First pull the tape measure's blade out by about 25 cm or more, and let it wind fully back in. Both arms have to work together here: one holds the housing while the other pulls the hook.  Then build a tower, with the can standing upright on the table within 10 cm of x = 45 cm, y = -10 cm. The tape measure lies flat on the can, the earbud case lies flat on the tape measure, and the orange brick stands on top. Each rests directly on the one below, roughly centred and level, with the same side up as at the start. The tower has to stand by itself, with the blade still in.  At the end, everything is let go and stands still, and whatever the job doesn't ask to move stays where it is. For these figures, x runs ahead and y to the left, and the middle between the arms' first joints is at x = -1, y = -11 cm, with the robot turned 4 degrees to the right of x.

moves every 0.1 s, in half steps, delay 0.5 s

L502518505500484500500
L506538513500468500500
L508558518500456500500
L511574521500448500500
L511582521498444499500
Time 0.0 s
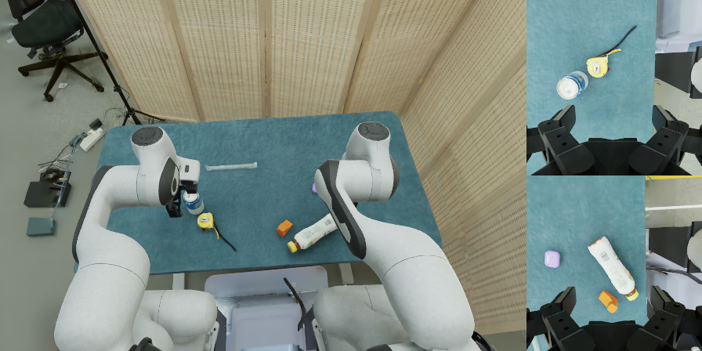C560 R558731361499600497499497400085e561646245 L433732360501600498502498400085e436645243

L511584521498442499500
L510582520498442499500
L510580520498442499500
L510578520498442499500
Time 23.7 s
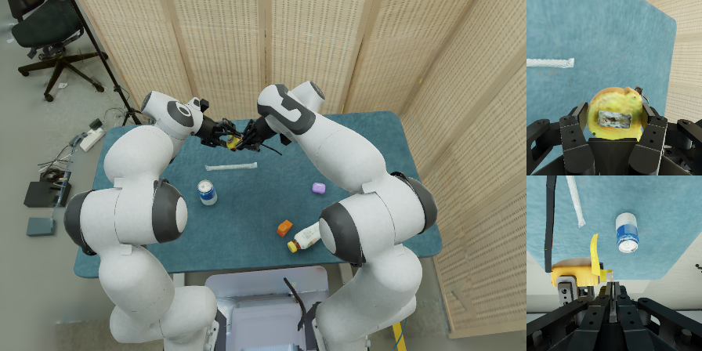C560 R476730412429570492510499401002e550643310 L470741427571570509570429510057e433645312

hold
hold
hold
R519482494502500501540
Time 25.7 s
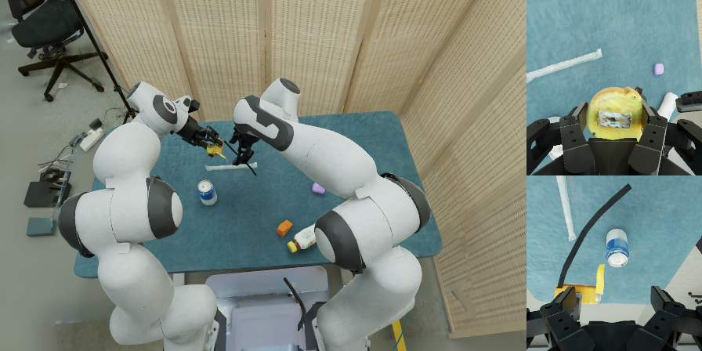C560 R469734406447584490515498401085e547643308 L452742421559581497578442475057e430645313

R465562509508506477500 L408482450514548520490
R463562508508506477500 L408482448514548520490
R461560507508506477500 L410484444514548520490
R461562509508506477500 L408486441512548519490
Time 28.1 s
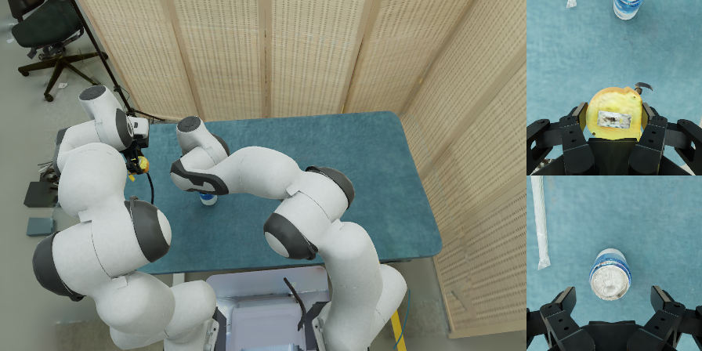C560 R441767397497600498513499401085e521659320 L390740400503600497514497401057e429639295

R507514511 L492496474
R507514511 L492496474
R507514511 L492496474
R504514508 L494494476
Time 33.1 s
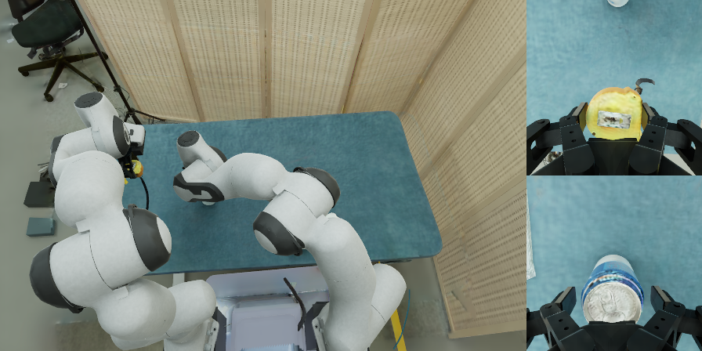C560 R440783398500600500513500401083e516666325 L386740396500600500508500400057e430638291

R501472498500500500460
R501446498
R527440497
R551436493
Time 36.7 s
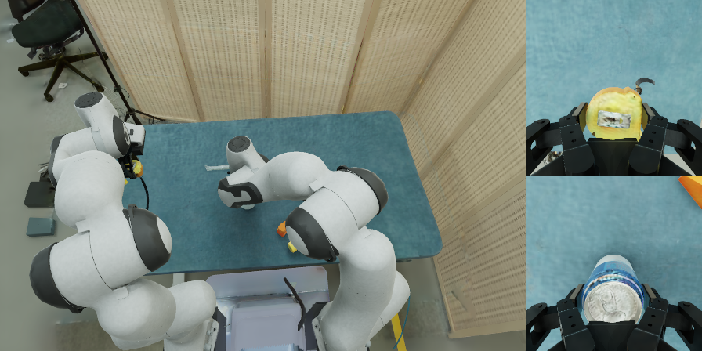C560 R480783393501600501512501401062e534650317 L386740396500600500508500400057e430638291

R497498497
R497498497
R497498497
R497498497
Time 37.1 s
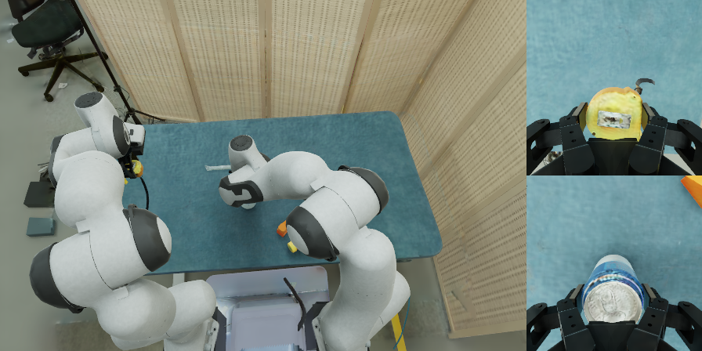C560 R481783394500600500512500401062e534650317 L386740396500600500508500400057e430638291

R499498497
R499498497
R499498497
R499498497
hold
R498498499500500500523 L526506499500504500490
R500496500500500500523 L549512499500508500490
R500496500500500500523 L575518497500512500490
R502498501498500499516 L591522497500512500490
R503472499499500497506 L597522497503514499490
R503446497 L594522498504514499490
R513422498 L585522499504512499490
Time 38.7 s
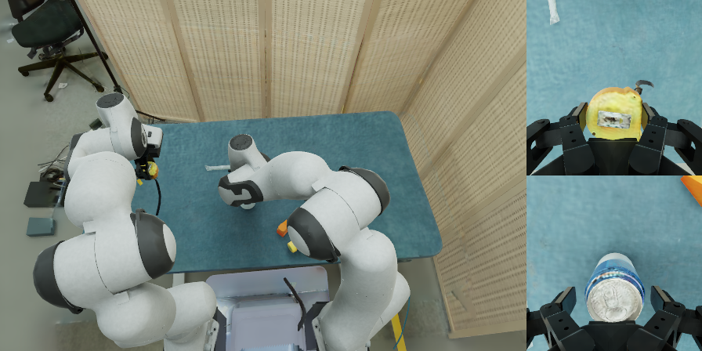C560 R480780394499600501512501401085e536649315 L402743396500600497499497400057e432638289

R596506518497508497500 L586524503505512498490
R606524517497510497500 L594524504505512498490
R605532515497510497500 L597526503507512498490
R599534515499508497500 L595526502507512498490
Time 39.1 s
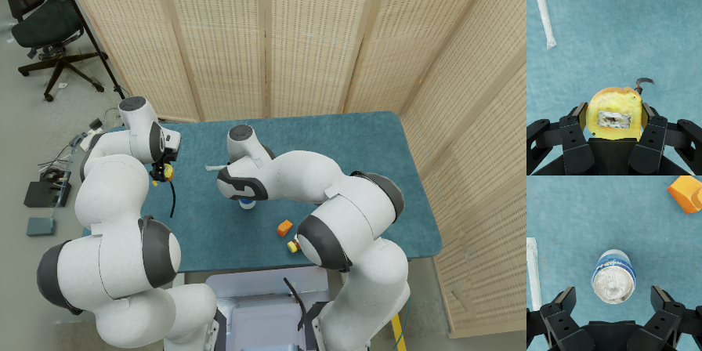C560 R481767394498600501512501401085e540645310 L414746396499600497493497400057e434638288

R592534516500508500500 L593526502505512498490
R590532516502508501500 L592524504505512498490
R589534517502508501500 L592524505505512498490
R589534517502508501500 L593528508505512498490
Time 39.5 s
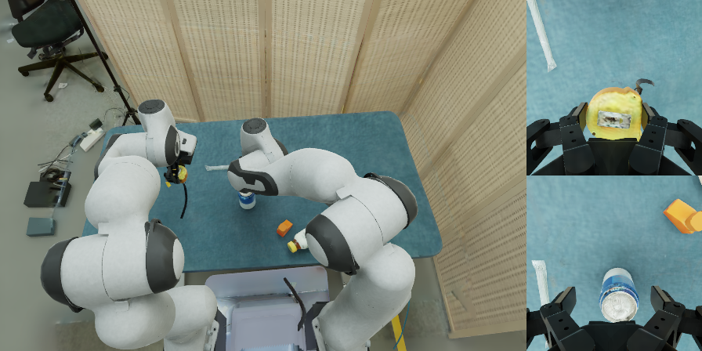C560 R494768397500600500506500400085e544644309 L427749395499600497486497401057e436638288

R589536517500508500500 L593530508504514495490
R589538517500510500500 L595534509504514495490
R589542519500510500500 L594536511504512495490
R588546521500508500500 L595536513503512497490
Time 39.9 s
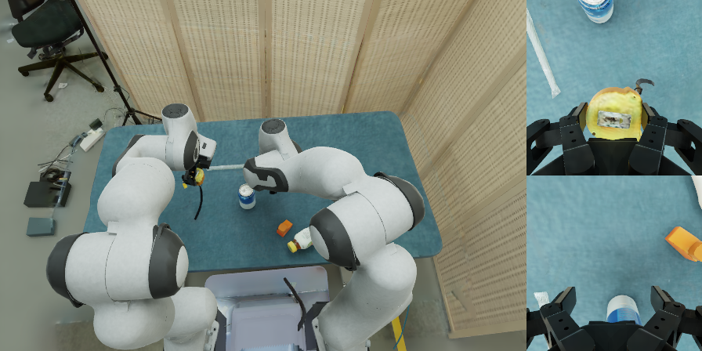C560 R506772399500600499502499400085e546644310 L439751395499600497480497402057e438638288

R587550523501508498500 L595536513501512496490
R587550525501508498500 L597534514501512496490
R587552525501508498500 L594532517501512496490
R587550525500508500500 L590530522503512497490
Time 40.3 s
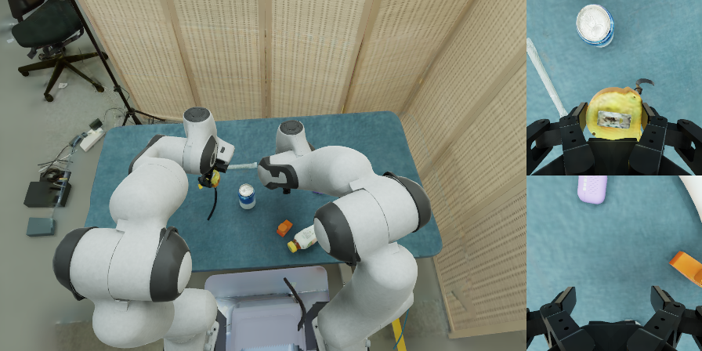C560 R519775401500600499497499400085e548644311 L453754394498600498472498404057e439638289

R563540521 L563522525503508497490
R557538519501504498500 L537518526503504497490
R551534518501504498500 L514512526
R548532520 L503508527
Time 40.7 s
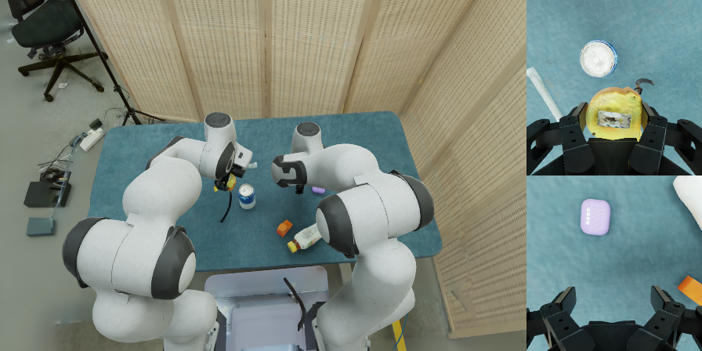C560 R532780403500600500492500400085e550645314 L467757393499600498465498406057e441639292

R541530517501504498500 L502508524
R539528516 L502508524
R534526517 L501508522
R530524517 L499508515
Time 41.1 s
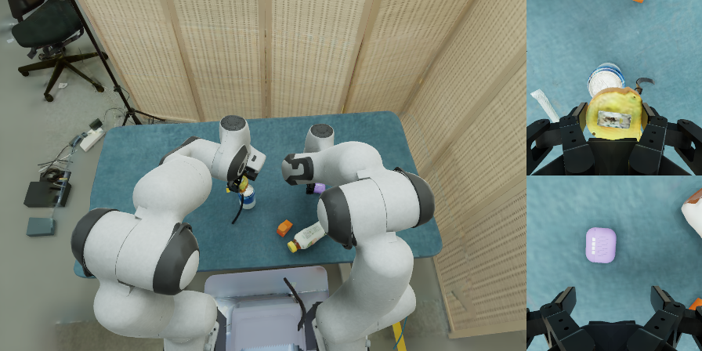C560 R543785405499600500488500401085e552647318 L476760392500600498461498408057e442639295

R528524517500502500500 L499504508
R527522518
R527522518
R527522518
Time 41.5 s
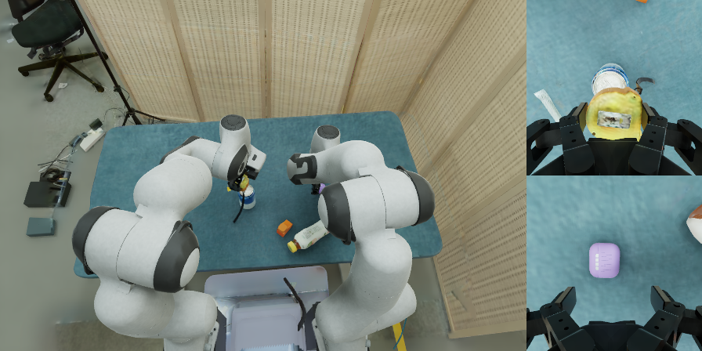C560 R548787406500600500486500401085e552647320 L477760394500600500461500408057e442639296

R523522519 L501496498
R517520517 L499498496
R511518517 L499498496
R509516516 L499498496
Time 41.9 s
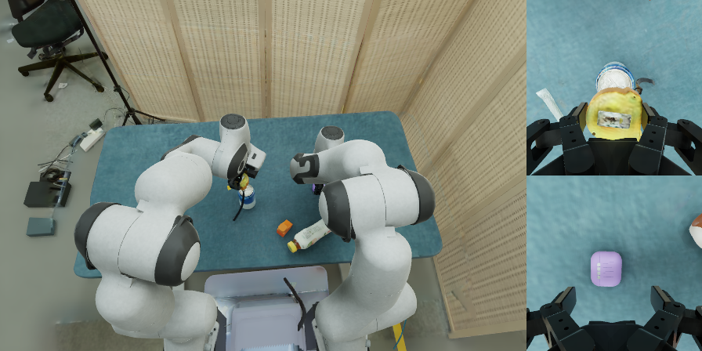C560 R551788406499600500485500401085e553648321 L477761396500600500461500408057e442640298

R509514516 L499498496
R509514516 L499498496
R508514513 L499498496
R505512508 L499498497
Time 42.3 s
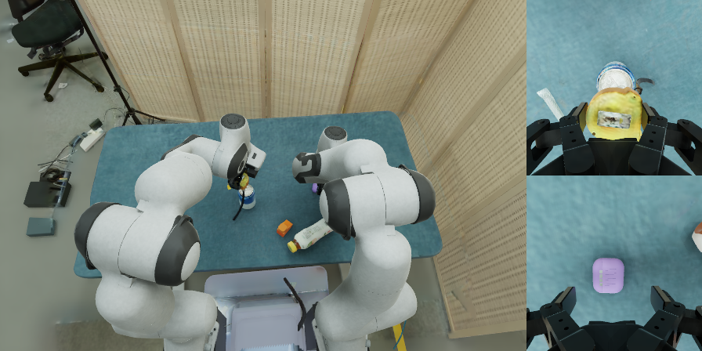C560 R552789407499600500485500401085e553648322 L477761396500600500461500408057e442640298

R502508505 L499498497
L497498497
L497498497
R499494497 L497500497
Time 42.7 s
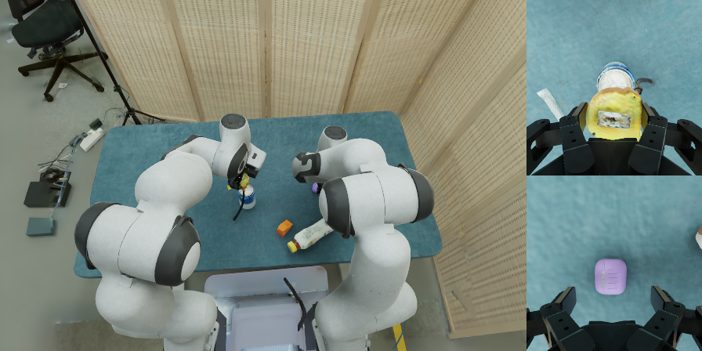C560 R553790408499600500485500401085e553649322 L477761396500600500461500408057e442640298

R499494497 L498500495
R499496496 L498502495
R499496496 L498502495
R499496496 L499502497
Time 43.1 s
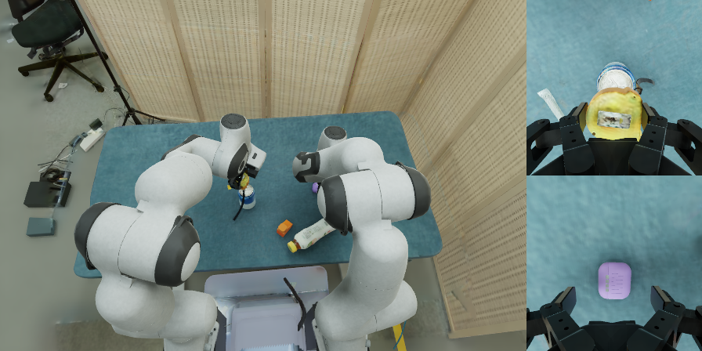C560 R554792409500600500485500401085e553650324 L477761396500600500461500408057e442640298

R499496496
R499496496
R499496496
R499496496
R499496496
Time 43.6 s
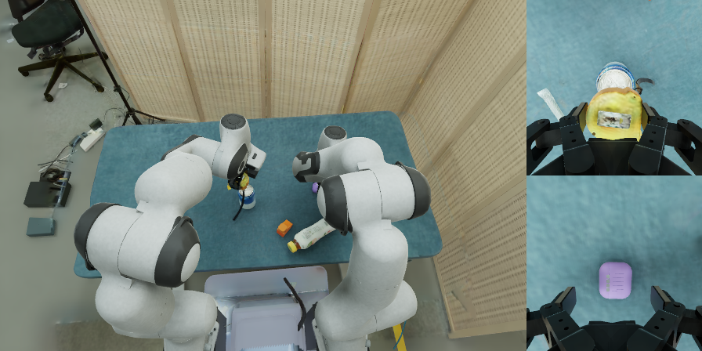C560 R554792409500600500485500401085e553650324 L477761396500600500461500408057e442640297

R499498496
R500500494
R499500496
hold
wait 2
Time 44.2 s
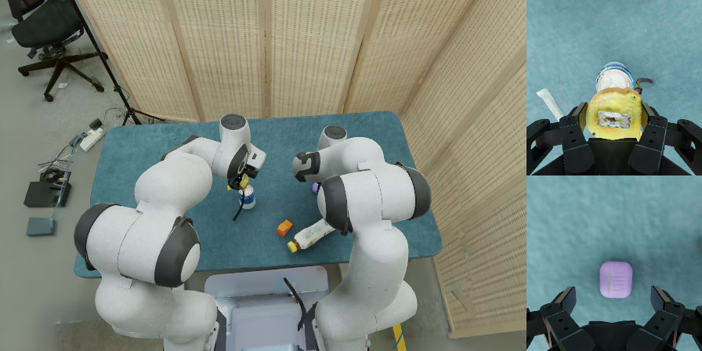C560 R554791409500600500485500401085e553650324 L477761396500600500461500408057e442640297

hold
R500516500500504500489 L510516495
R501528498500506500489 L520528492
R501536498501508498492 L525538490
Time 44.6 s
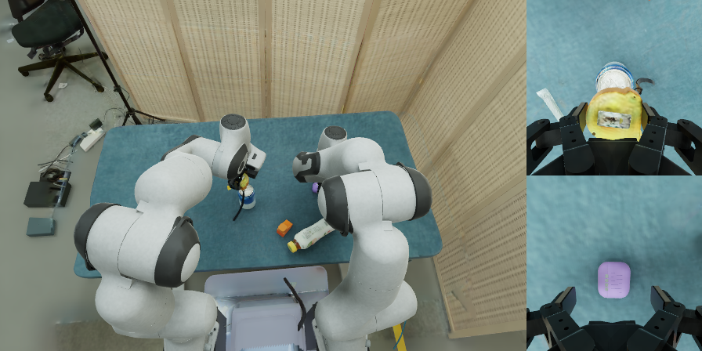C560 R554791409499600500485500401085e553650324 L477761396500600500461500408057e442640297

R501536503501506498500 L523536496
R500538506501506498500 L519538500
R498536510 L515538505
R498534512 L514538507
R498532512 L514536507
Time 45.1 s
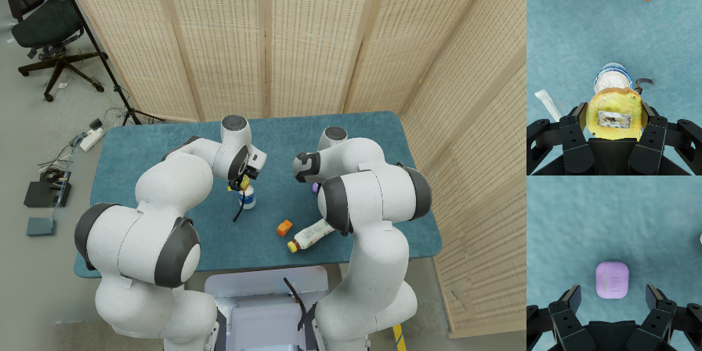C560 R554792408499600500484500401074e553650324 L477762394500600499461499408057e442640298

R495532513 L515534505
R495528513 L515530505
R497528514 L515528505
R497528514 L515528505
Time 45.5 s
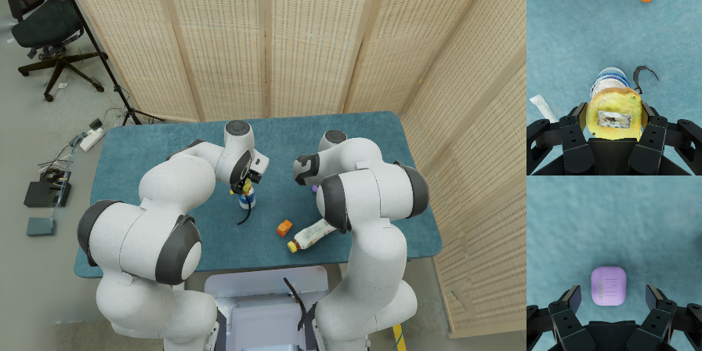C560 R554795407499600499483499402074e552651326 L479765393499600499461499408057e443640299

R496524516 L513524505
R496522516 L513520505
R496518516 L511516504
R496516516 L511514506
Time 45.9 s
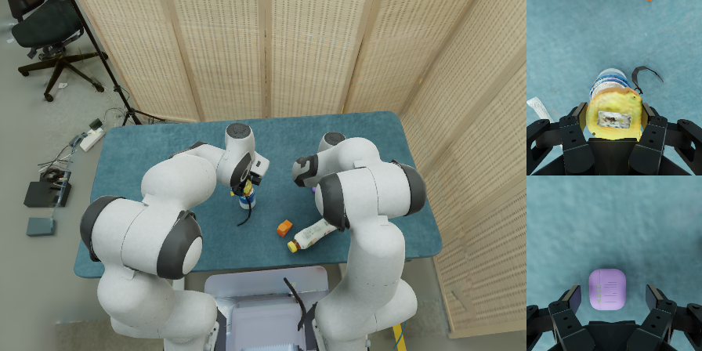C560 R554797407500600499482499402074e552652327 L479769393499600499462499408057e443641301

R498514516 L511514506
R498514516 L509512505
R497514514 L505510504
R498512512 L501506504
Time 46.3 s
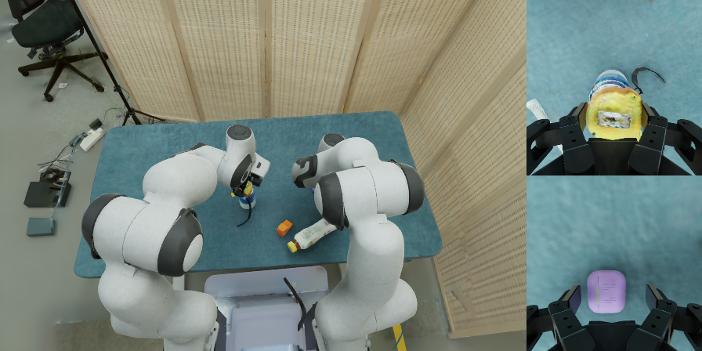C560 R554799406500600499482499402074e552653328 L480770393499600499462499408057e443641303

R497508508 L499500504
R499502504 L499498504
L499500504
R500496500
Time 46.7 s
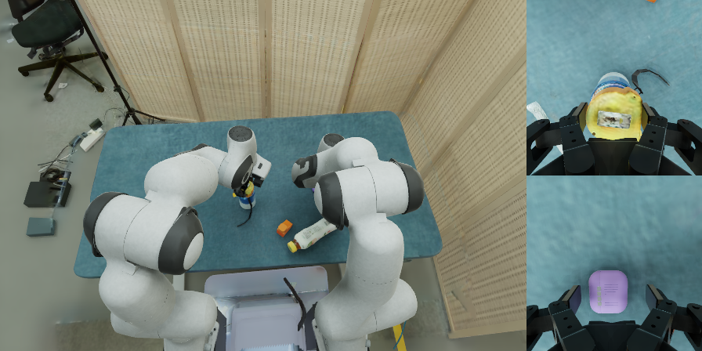C560 R554799407500600500482500402074e552653329 L481772393500600500461500408057e443642304

R501496498
R501496498
R501496496
R501496496
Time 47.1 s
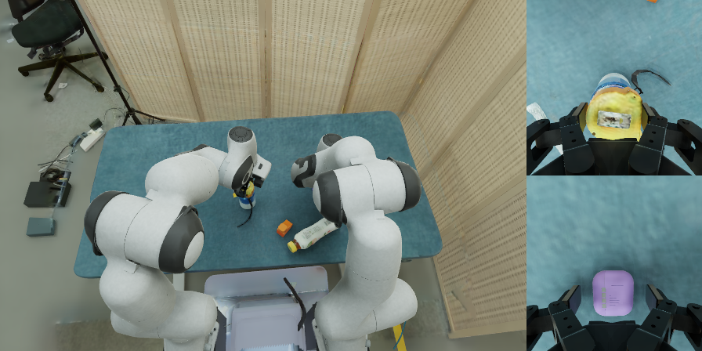C560 R554801409500600500482500402074e551655331 L481772394500600500461500408057e443642304

R499496496
R499496496
R499496496
R499496496
R499496496
R499496496
R499498496
R499498496
R499500496
hold
R501500498500500500460 L499498497499502502525
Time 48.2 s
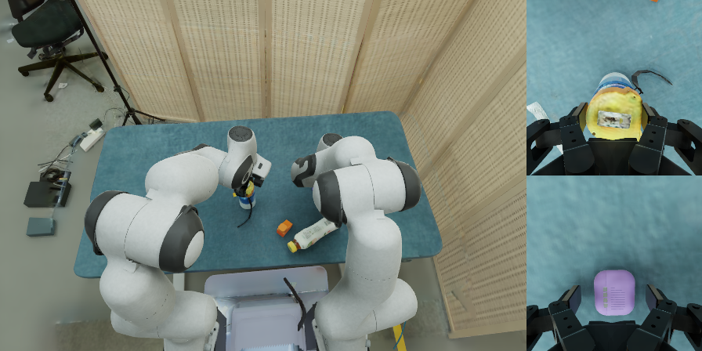C560 R554801409500600500481500402074e551655330 L481772394500600500461500408057e443642304

R500500500500500500460 L499498497499502502525
R500500500500500500460 L498498499498500499525
R500500500500500500460 L498498499498500499519
R500470500500500500460 L499472497498500499510
R500442500500500500460 L499446497
R482420496498500499460 L485418495
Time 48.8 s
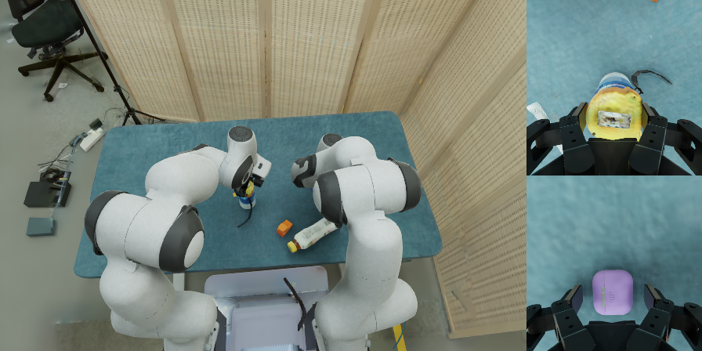C560 R554801408500600500481500402065e551654330 L481772394500600500461500408060e443642304

R467404492499498497460 L472396490
R448412485 L447408481
R435426481 L428428476
R430442477 L415454471
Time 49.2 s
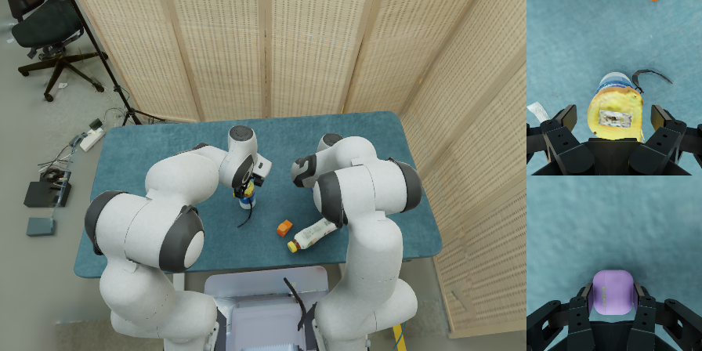C560 R553799409499600500481500402043e552653328 L481771395499600500461499408082e443641303

R432452477 L410474465
R433456480 L410486461
R434454483 L411486459
R431452484 L412484460
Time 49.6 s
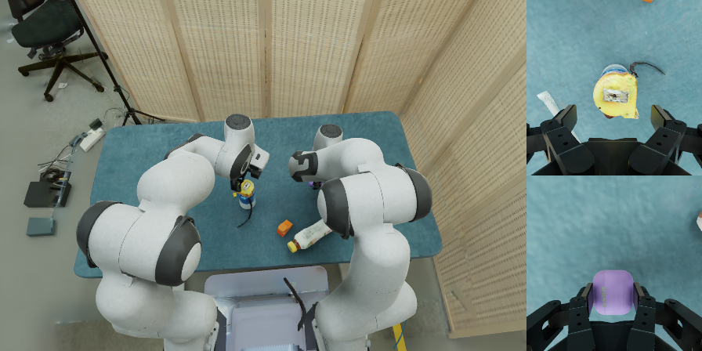C560 R546786409499600501481500402043e552648321 L476758396498600500461499408082e442640297

R431450486 L414482461
R428450487 L416480461
R429450489 L417480459
R429450491 L419480460
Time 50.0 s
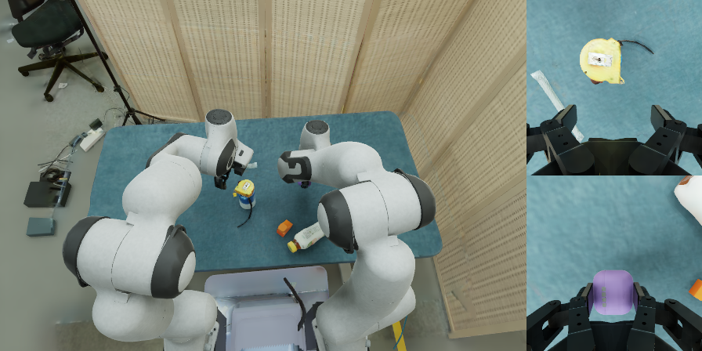C560 R534779406499600500481500402043e551645314 L463755394498600499461499408082e440638290

R428450493 L419482460
R427452495 L418482462
R425454496 L418482462
R423458496 L422484463
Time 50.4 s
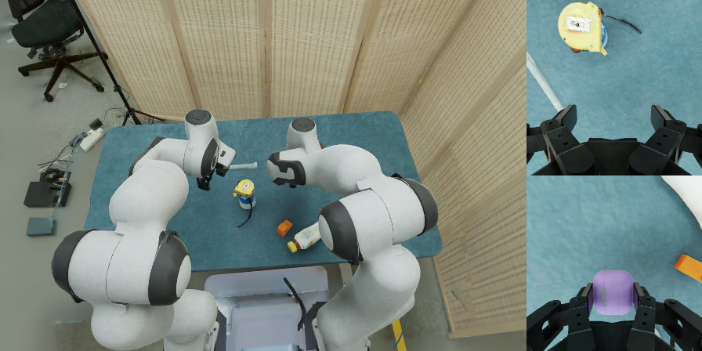C560 R524773403499600500481500402043e550643310 L451753393498600499461498408082e439638286

R420460497 L424484464
R420464497 L450488469
R418468496 L474494472
R418472498 L492496476
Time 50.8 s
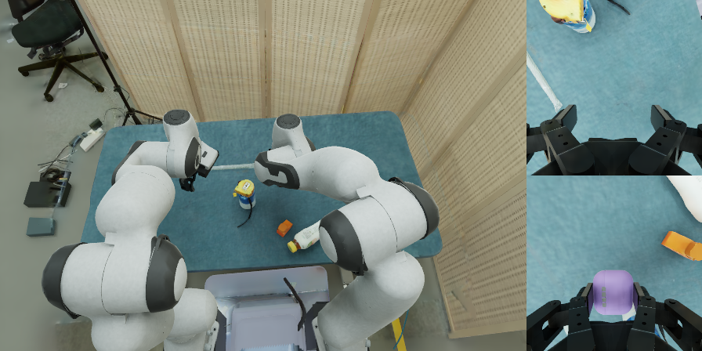C560 R511765400498600500481500402043e549642306 L436750390499600499462499408082e437637282

R418476498 L502500477
R441486504 L502500477
R446492508 L502500477
R452498510 L503498480
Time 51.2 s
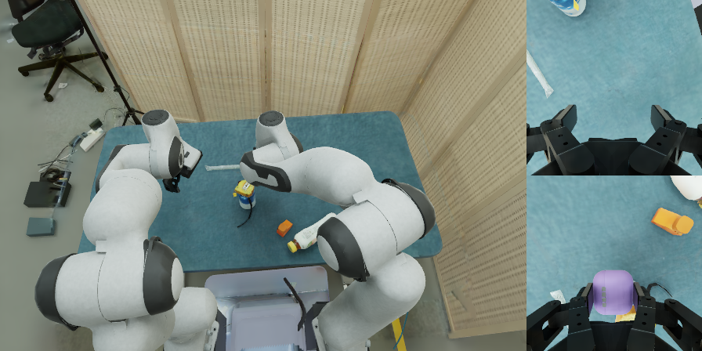C560 R498759397498600500481500402043e548642304 L426748388500600499462499407082e436637280

R451500512 L501496485
R459502513 L501496492
R462502512
R467504514
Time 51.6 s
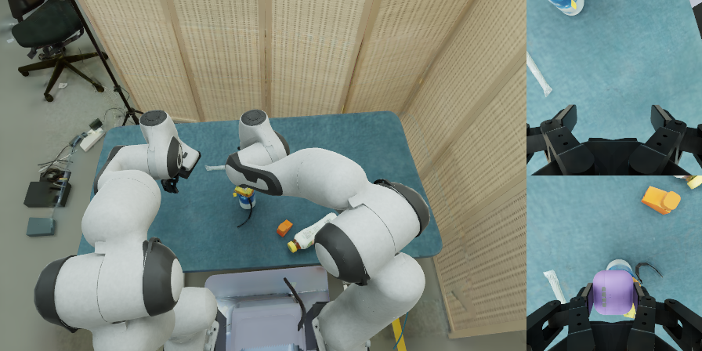C560 R488756395498600500481500402043e546642304 L426749388500600499462499408082e436637279

R472504513 L502502505
R474504514 L502504505
R474504514 L502504505
R474504512 L502504505
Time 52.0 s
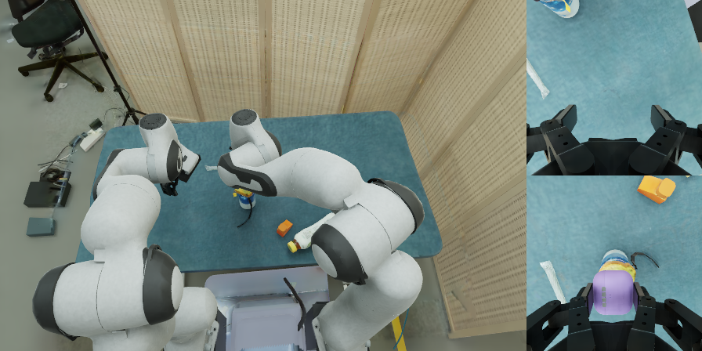C560 R482754394498600500481500402043e544642304 L426748385500600499460499408082e437637276

R474504512 L501504504
R478504513 L501504504
R484506514 L501504504
R490506516 L500502506
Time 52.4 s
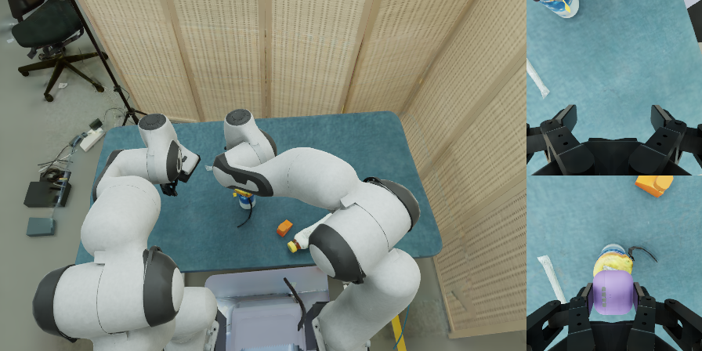C560 R479754394498600500481500402043e543643305 L426748385500600500461500408082e437637276

R492508516 L500500506
R493508514 L500498506
R495508515 L500496506
R493506514 L500496506
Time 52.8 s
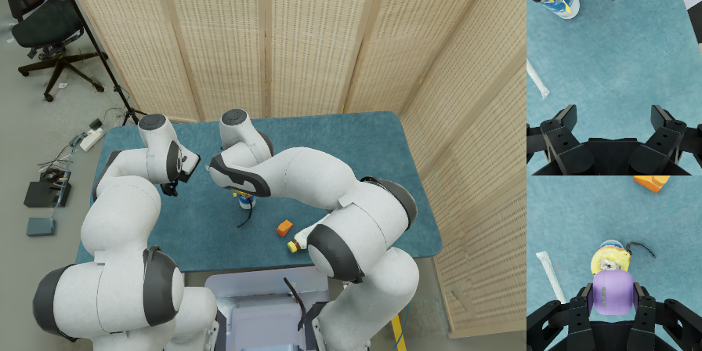C560 R476753393498600500481500402043e543643305 L427748385500600499461500408082e437637276

R494506511 L500498506
R495502507
R499500502
hold
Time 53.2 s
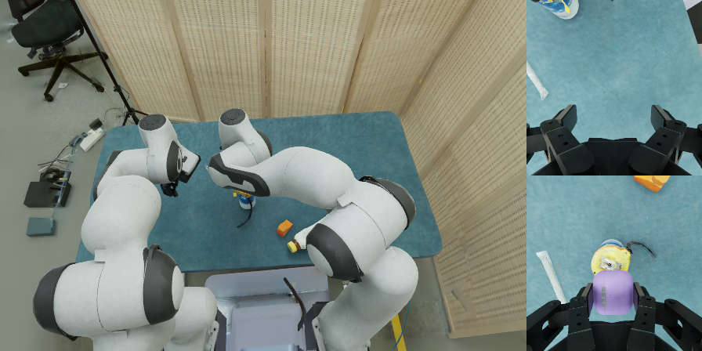C560 R476753394499600500481500402043e542643306 L427749385500600499461499408082e437637276

R504496499
R505498498
R505498498
R503498497
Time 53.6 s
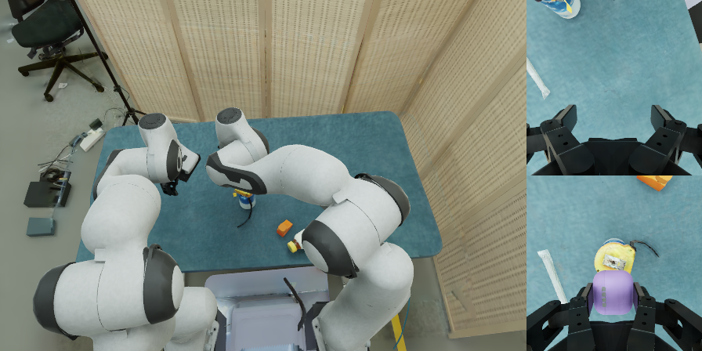C560 R474754395500600500482500402043e540644308 L427748386500600499461500408082e437637277

R503498497
R503498497
R503498497
R503498497
R501498496
R501498496
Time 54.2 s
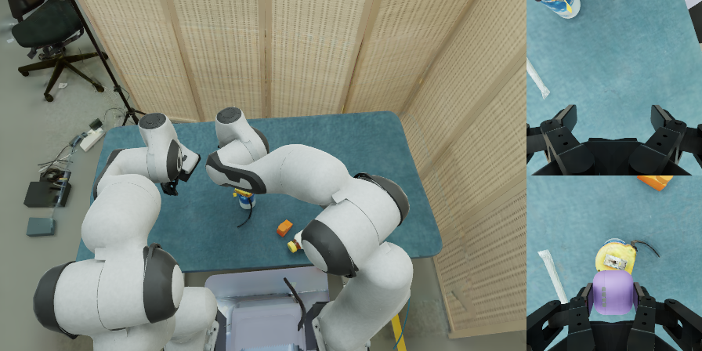C560 R475754396501600500481500402043e540644308 L427748386500600499461500408082e437637277

R501498496
R503500497
R503500497
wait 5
R511516498
R524526494
